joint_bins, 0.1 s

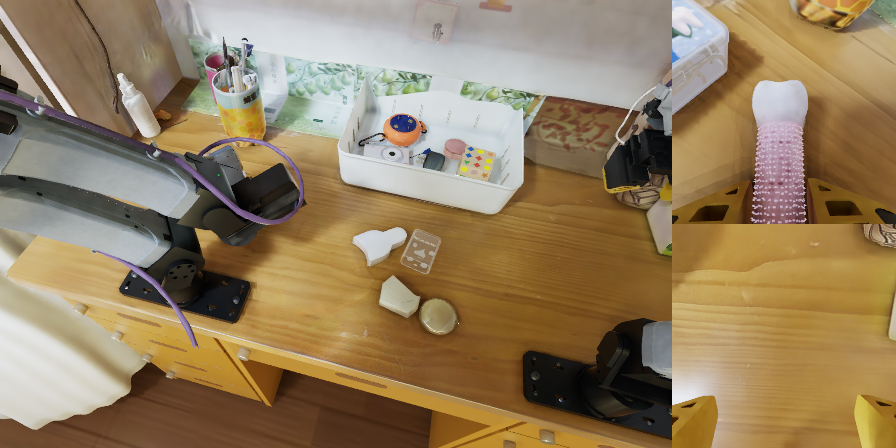R joints -3 76 66 -68 -2 -8, 256 -321 151, 21 2 -98, 8 -100 0, 65. L joints -50 59 9 -23 -50 -86, 188 282 20, 71 34 -61, 58 -77 25, 23. Camera -198 20 560, 56 13 -82, 25 -97 1

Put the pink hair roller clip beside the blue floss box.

135 124 125 126 130 137 230 128 128 128 128 128 127 117
